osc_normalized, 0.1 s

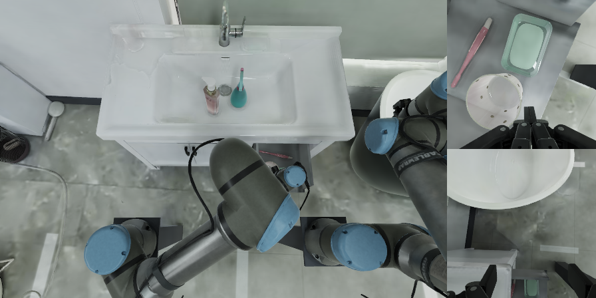R 338 -539 161, 1 -29 -96, -100 -4 0, 88. L 254 -231 -255, 11 -3 -99, -93 -36 -9, 0. Camera 62 37 884, 29 -1 -96, 0 -100 1

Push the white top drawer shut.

[0.000, 0.000, 0.000, 0.000, 0.000, 0.000, -1.00, 0.000, -0.028, -0.030, -0.019, -0.045, 0.037, 1.00]
